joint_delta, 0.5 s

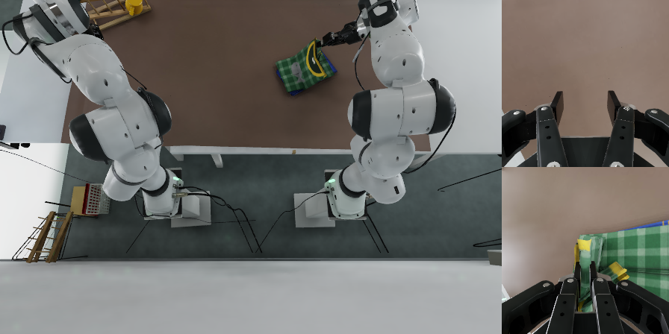R joints -72 -17 66 -132 68 111 -58, 518 -262 176, 16 70 -69, 37 -69 -62, 12. L joints 61 -28 -37 -129 -17 106 -42, 411 577 230, -1 0 -100, 98 -21 -1, 51. Camera -237 15 1139, 25 0 -97, 1 -100 0

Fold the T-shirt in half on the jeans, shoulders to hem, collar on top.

R585922457623108650758488 L500500500500500500500501
